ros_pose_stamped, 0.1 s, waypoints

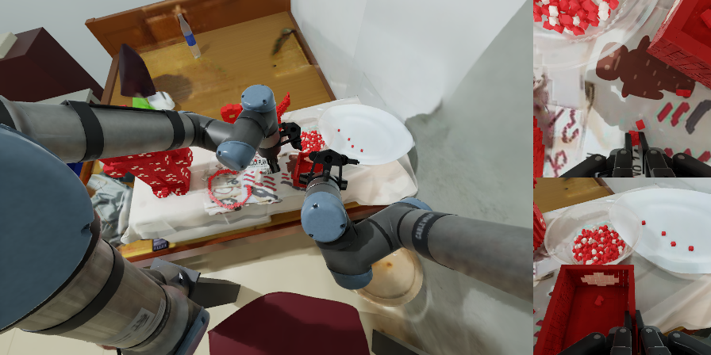R 442 24 69, 68 4 -74, 4 -100 -2, 7. L 467 193 16, 0 0 -100, -85 -52 0, 11. Camera 121 27 654, 42 25 -88, 27 -95 -14
right_pose: {position: {x: 0.4425, y: 0.0241, z: 0.0693}, orientation: {x: -0.931, y: -0.016, z: -0.363, w: 0.016}}
right_gripper: {position: 0.0068}
left_pose: {position: {x: 0.4667, y: 0.1934, z: 0.0159}, orientation: {x: 0.872, y: -0.490, z: 0.003, w: 0.000}}
left_gripper: {position: 0.0106}

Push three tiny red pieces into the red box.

right_pose: {position: {x: 0.4423, y: 0.0242, z: 0.0692}, orientation: {x: -0.932, y: -0.017, z: -0.361, w: 0.014}}
right_gripper: {position: 0.0000}
left_pose: {position: {x: 0.4672, y: 0.1914, z: 0.0391}, orientation: {x: 0.898, y: -0.439, z: -0.005, w: 0.000}}
left_gripper: {position: 0.0000}
